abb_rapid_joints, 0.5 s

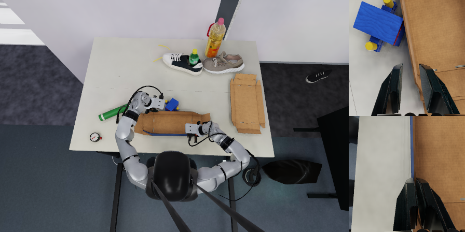R joints -52 -69 52 -19 36 33 53, 239 -76 52, -3 59 -81, 100 5 0, 2. L joints -81 45 -65 41 -17 7 -80, 363 103 87, 3 -43 -90, -98 15 -11, 22. Camera 14 4 1000, 33 0 -95, 6 -100 2
T_ROB_R: MoveAbsJ [-51.8,-69.0,51.6,-19.0,36.2,32.9,53.5], vmax, fine, tool0;
T_ROB_R: g_MoveTo 2.4;
T_ROB_L: MoveAbsJ [-81.5,44.7,-65.5,41.4,-17.1,6.6,-80.3], vmax, fine, tool0;
T_ROB_L: g_MoveTo 21.7;

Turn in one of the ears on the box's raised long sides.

T_ROB_R: g_MoveTo 0.0;
T_ROB_L: MoveAbsJ [-83.4,49.9,-74.0,40.0,-12.8,-17.5,-75.5], vmax, fine, tool0;
T_ROB_L: g_MoveTo 14.9;
